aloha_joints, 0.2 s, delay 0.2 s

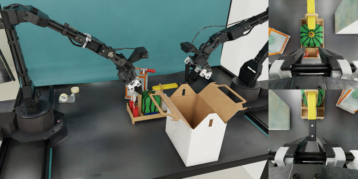R joints -8 -27 53 8 35 -13, 21 -178 145, -2 49 -87, 100 2 -1, 22. L joints 2 -2 34 -2 23 4, 15 47 141, 1 -56 -83, -100 -1 0, 38. Camera -811 277 627, 84 -21 -49, -24 -97 0
[0.039, -0.027, 0.597, -0.042, 0.402, 0.067, 0.62, -0.135, -0.467, 0.917, 0.133, 0.615, -0.229, 0.35]

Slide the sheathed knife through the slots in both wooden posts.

[0.039, -0.027, 0.597, -0.042, 0.402, 0.067, 0.53, -0.119, -0.418, 0.880, 0.123, 0.596, -0.207, 0.13]
